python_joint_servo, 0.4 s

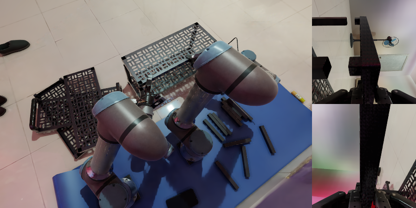R joints 11 -75 114 -33 -25 -276, 423 -444 263, 80 60 4, 5 0 -100, 22. L joints 15 -56 135 -263 -52 95, 419 -191 262, 79 -61 4, -5 0 100, 22. Camera -2 24 1003, 34 -20 -92, -51 -86 0
right.servo_j([0.188, -1.315, 1.985, -0.576, -0.437, -4.818])
right.gripper.move(0.022)
left.servo_j([0.256, -0.978, 2.359, -4.585, -0.905, 1.656])
left.gripper.move(0.022)

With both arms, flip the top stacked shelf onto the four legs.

right.servo_j([0.188, -1.291, 1.991, -0.582, -0.439, -4.847])
right.gripper.move(0.000)
left.servo_j([0.252, -0.940, 2.354, -4.628, -0.902, 1.668])
left.gripper.move(0.000)
